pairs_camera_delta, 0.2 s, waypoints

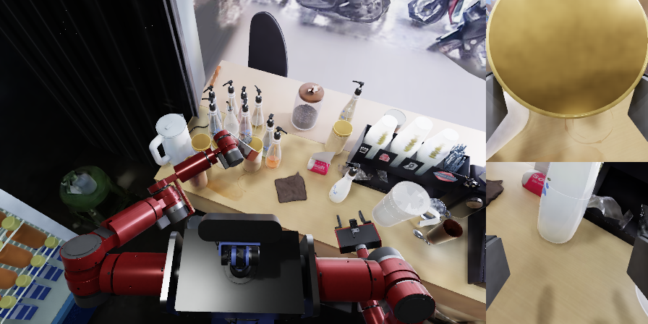R 438 227 1185, 1 -61 79, 95 -24 -20, 78. L 19 -52 1253, 34 13 93, 75 57 -35, 76. Camera 1232, 0 -51 -86

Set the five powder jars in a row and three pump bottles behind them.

L: position x=-13 y=+14 z=-43 rotation rx=+0.3 ry=-2.3 rz=-4.3 grip=-20
